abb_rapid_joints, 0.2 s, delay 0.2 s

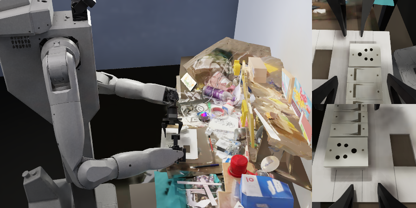R joints -4 -37 27 89 0 -12 55, 495 -157 17, 18 71 -69, 97 -24 1, 31. L joints 17 15 -32 -82 -23 11 78, 499 -51 60, -16 -69 -71, -98 22 1, 65. Torso joints -203. Base. Camera 136 -1534 1307, 15 81 -56, 98 -18 0
T_ROB_R: MoveAbsJ [-4.0,-37.0,26.6,89.1,0.2,-12.5,54.9], vmax, fine, tool0;
T_ROB_R: g_MoveTo 31.2;
T_ROB_L: MoveAbsJ [16.5,14.7,-32.5,-82.3,-23.3,11.0,78.2], vmax, fine, tool0;
T_ROB_L: g_MoveTo 65.1;
Set_torso [-203.3];
Set_base [0.0,0.0,0.0];

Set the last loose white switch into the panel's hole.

T_ROB_R: MoveAbsJ [-3.8,-37.1,26.9,89.0,1.0,-13.9,54.2], vmax, fine, tool0;
T_ROB_R: g_MoveTo 30.7;
T_ROB_L: MoveAbsJ [16.2,17.0,-29.1,-85.4,-26.8,22.2,74.9], vmax, fine, tool0;
T_ROB_L: g_MoveTo 65.2;
Set_base [-0.1,0.1,0.0];
